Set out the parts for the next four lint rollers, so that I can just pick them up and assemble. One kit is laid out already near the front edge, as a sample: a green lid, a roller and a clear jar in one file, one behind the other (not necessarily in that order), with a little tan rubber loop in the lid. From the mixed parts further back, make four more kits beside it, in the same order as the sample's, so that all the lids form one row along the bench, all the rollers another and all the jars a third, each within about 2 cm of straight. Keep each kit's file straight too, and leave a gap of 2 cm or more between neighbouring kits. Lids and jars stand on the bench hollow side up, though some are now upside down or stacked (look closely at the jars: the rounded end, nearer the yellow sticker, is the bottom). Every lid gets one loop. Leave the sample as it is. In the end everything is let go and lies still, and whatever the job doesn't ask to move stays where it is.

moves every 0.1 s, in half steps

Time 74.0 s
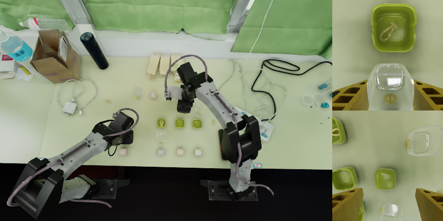C572 R521710331483598508512495599066 L450719290498598517600502500046

R516542488490502497500 L504496500
R516542488490502497500 L504496500
R516538486490502497500 L504496500
R514532488490502497500 L504496500
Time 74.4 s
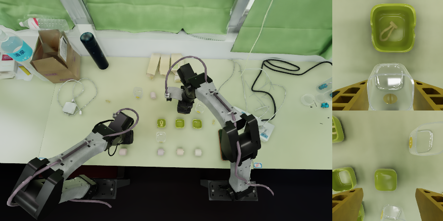C572 R521712331483598507512496599066 L450719290498599517600502500046

R512528487492502497500 L504496500
R511528489492502497500 L504496500
R514526488492502497500 L502496500
R514526488492502497500 L502496500
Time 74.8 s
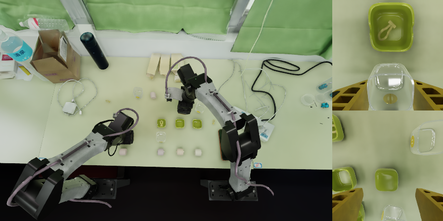C572 R522713331483598506512496599066 L450719290499599517600501500046

R511522491494500497500 L502496502
R507514495 L500496502
R502506498 L498496502
L498496502
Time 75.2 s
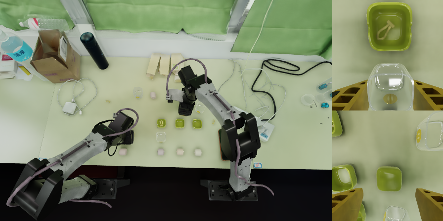C572 R523716330484599503512499599066 L451719290500599517600500500046

hold
hold
hold
hold
R500528496498500500500 L500500500500498502522
